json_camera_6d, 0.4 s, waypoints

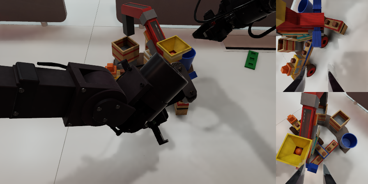R 138 -130 507, -51 18 84, 67 -53 52, 26. L 23 12 512, 21 -9 97, 42 91 -1, 33. Camera 533, 2 -68 -74
{"right": {"position": [0.138, -0.130, 0.507], "rotation": [-0.539, -0.828, -0.153, 0.667, -0.531, 0.522], "gripper": 0.026}, "left": {"position": [0.023, 0.012, 0.512], "rotation": [0.882, -0.414, -0.225, 0.423, 0.906, -0.009], "gripper": 0.033}}

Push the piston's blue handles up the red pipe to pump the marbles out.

{"right": {"position": [0.185, -0.132, 0.520], "rotation": [-0.528, -0.817, -0.231, 0.622, -0.557, 0.551], "gripper": 0.027}, "left": {"position": [0.041, 0.005, 0.526], "rotation": [0.883, -0.415, -0.221, 0.422, 0.907, -0.017], "gripper": 0.033}}
